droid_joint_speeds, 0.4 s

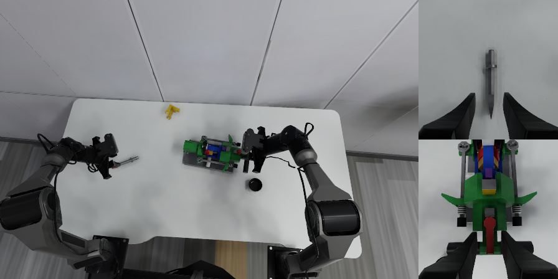R joints 7 105 -69 36 56 -96, 354 -157 122, 7 51 -86, 99 -13 0, 29. L joints 20 103 -54 -29 45 104, 321 337 67, 18 -29 -94, -89 -45 -3, 36. Camera 58 -45 958, 38 3 -92, 5 -100 -1

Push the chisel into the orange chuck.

[0.00, 0.00, 0.00, 0.00, 0.00, 0.00, 0.70, -0.08, 0.18, 0.02, -0.07, -0.14, 0.02, 0.77]
